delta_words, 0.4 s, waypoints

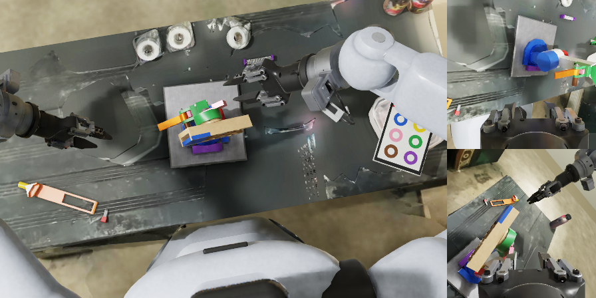R 18 1092 293, -76 66 0, -52 -61 60, 38. L -265 1224 216, 62 78 -9, 77 -58 26, 49. Camera 1500, 0 99 16, 100 0 0

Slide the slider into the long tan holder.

R left 28 down 16 near 36 tipnear 23 cw 10 tipright 4 open 1 L left 116 down 87 near 32 tipnear 5 tipleft 17 close 1
